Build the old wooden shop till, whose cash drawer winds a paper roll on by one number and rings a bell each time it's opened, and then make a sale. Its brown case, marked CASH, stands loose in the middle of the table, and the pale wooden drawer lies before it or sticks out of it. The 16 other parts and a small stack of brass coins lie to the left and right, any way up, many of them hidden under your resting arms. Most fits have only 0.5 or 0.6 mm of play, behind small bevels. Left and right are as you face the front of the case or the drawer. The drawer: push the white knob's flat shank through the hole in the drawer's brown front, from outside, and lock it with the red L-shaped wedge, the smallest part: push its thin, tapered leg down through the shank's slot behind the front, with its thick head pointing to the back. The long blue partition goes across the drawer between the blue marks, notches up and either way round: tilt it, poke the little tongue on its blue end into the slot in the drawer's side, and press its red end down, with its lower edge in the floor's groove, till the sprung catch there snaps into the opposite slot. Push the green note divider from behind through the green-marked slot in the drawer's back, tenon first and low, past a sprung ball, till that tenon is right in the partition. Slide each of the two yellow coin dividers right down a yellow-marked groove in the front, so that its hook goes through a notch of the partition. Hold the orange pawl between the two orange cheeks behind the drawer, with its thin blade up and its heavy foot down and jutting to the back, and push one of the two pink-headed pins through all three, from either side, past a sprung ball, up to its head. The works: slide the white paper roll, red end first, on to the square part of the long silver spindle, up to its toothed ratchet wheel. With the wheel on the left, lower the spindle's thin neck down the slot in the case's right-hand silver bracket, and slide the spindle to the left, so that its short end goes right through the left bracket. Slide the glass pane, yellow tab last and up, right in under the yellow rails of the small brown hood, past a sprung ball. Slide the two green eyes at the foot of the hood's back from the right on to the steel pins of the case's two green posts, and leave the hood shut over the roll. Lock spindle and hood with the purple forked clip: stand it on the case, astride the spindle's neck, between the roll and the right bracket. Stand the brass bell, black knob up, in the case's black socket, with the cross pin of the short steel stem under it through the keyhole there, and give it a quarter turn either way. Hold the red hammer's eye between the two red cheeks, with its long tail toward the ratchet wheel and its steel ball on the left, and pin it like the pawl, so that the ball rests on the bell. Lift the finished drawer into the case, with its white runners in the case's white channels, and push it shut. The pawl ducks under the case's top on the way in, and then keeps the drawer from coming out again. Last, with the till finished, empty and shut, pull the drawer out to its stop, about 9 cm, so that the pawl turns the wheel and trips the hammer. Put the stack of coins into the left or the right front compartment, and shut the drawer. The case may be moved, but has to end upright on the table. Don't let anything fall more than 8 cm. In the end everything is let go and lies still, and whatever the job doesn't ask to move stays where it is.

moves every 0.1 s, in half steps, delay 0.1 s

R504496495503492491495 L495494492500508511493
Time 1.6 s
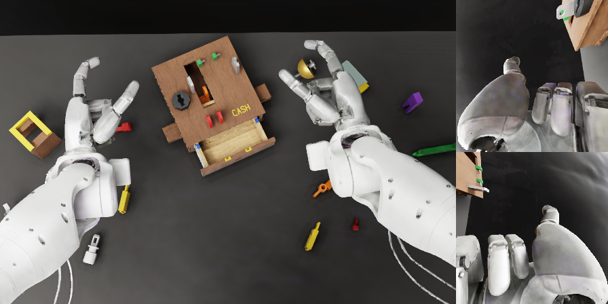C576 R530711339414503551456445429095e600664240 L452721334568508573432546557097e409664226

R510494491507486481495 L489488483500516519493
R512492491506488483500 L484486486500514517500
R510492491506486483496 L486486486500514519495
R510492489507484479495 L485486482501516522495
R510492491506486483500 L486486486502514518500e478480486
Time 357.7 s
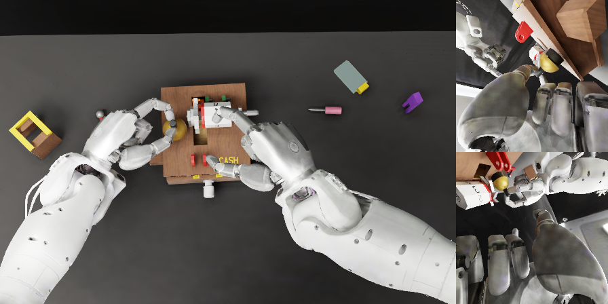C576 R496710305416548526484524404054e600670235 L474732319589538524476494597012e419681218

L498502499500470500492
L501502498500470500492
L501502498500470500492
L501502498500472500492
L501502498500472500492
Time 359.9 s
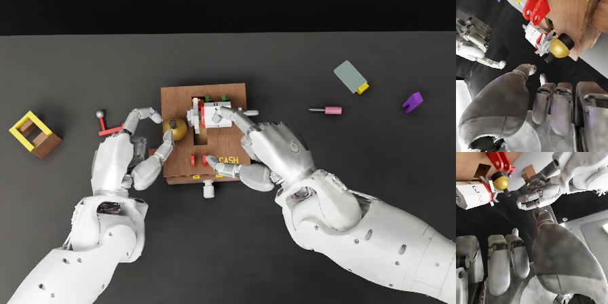C576 R496710305416548526484524404054e600670235 L471722314571537560437495577019e410682205

L492472497
L496494501
hold
hold
L502504501498504506500e498496506
L508510507494512517500e493482519
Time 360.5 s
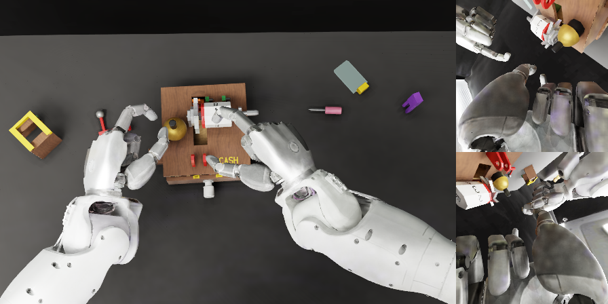C576 R496710305416548526484524404054e600670235 L470717314571538560437494578019e406678205

L505516515489522530500e485466535
L491520520484528543500e480452544
L464524523482528555500e477440545
L434524525480522561500e478434543
L408518524480514561500e479432535
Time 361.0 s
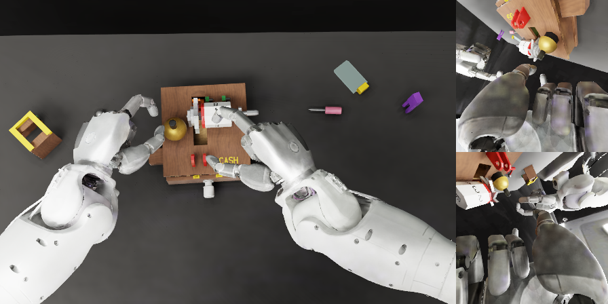C576 R496710305416548526484524404054e600670235 L466723318560571536460487591019e402668214

L398506523482508555500e482438526
L407498517486504544500e486452516
L441494511492500527500e492470510
L477498505497500509500e497488503
L496500501
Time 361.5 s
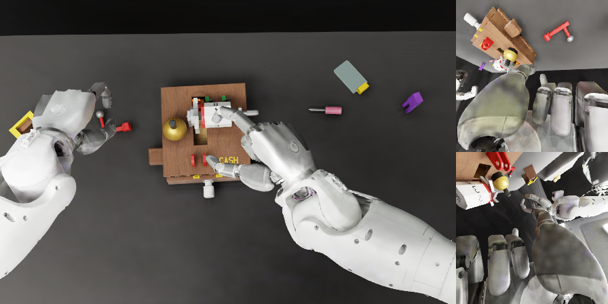C576 R496710305416548526484524404054e600670235 L446724322529593523471486595019e398655220

hold
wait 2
L499512502e506506502
L498546506e518522509
L502582505e531540513
L505598498e540548514
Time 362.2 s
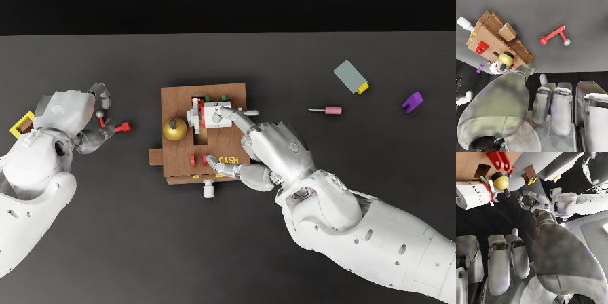C576 R496710305416548526484524404054e600670235 L444734323529593523471486595019e401659221

L507590492e537544509
L507560492e526530505
L506524496e510512502
L503504499
hold
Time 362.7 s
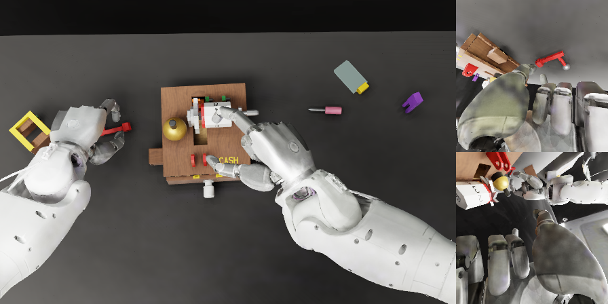C576 R496710305416548526484524404054e600670235 L445747322529593522471486595019e408666223

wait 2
L503512503500500500505
L506522506500500500505
L509518503
L508518503
L507522505
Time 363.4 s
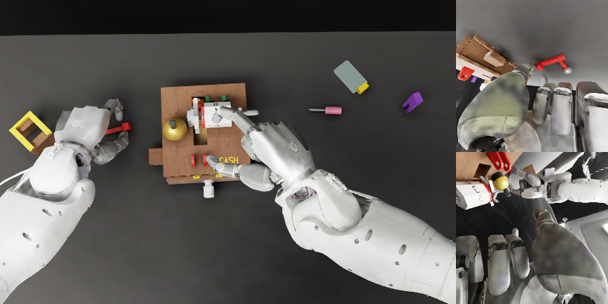C576 R496710305416548526484524404054e600670235 L446750323529593523471486595023e410668224

L509524503
L509522505
L508512503500502500476
L504504499500502500476
L500502500500500500490
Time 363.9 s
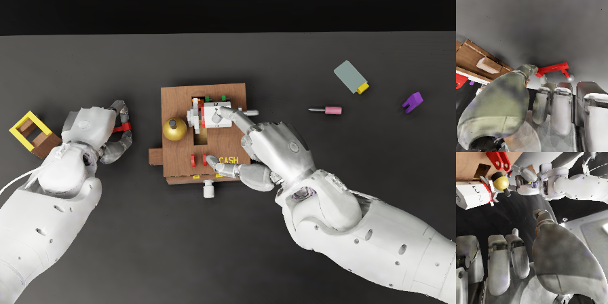C576 R496710305416548526484524404054e600670235 L448755324529593523471486595014e414670226

L500500500500500500490
L500500500500500500490
L500472500
L500442500
L493418502
L493410502
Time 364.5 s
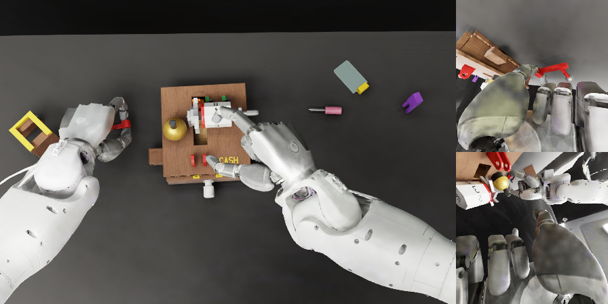C576 R496710305416548526484524404054e600670235 L449747323530593522472486595013e410667225

L492446504
L493486502
hold
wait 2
L508488495502510501490e494490500
L534456472506534502490e474466495
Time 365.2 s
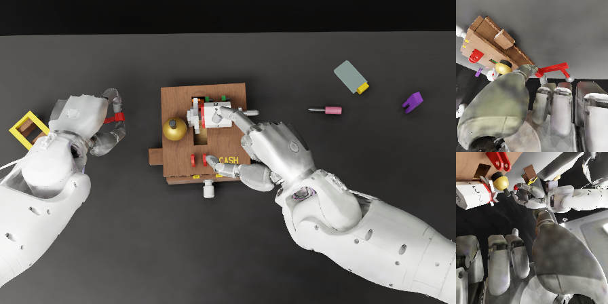C576 R496710305416548526484524404054e600670235 L448737323530593522473486595013e404661222

L555426437506558502490e456438486
L556420399503570503490e447424475
L545428374499570502490e449426465
L529446377496556499490e460440464
L515468418496534499490e475462474
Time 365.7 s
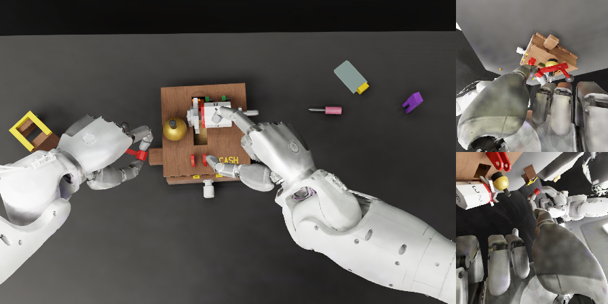C576 R496710305416548526484524404054e600670235 L464719295537593502533485593013e393646217

L504486472500512500490e491486490
L499496496
hold
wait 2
L512516490500508500490e507504511
L544558461500528500490e523512536
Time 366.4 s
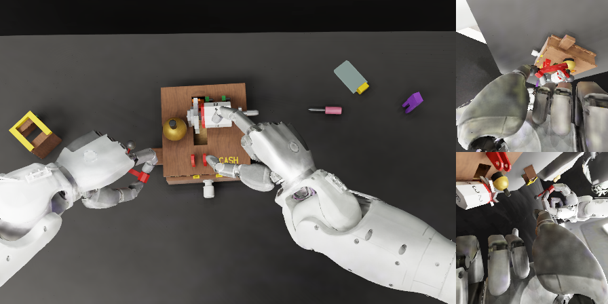C576 R496710305416548526484524404054e600670235 L464718291537593499539485591013e392643216

L571602421501552498490e546522561
L575624387501568498490e563528572
L559618370500574500490e570528570
L533592384499568502490e565524555
L514554426499546502490e544514533
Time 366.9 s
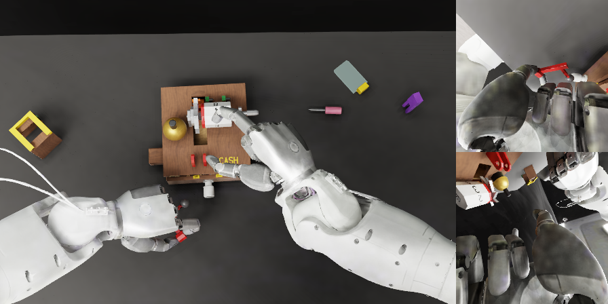C576 R496710305416548526484524404054e600670235 L479746266532593480580485558013e404648230

L506518472500518500490e517506512
L502502494
hold
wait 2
L500504500
L500508500
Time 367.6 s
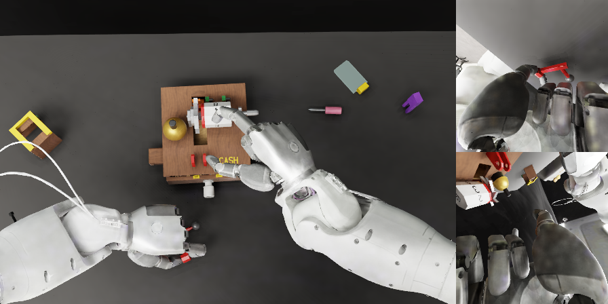C576 R496710305416548526484524404054e600670235 L481750259528593476588485546013e409650233

L500508500
L500506500
L502506501
L502508501e512494513
L500508500e514492514
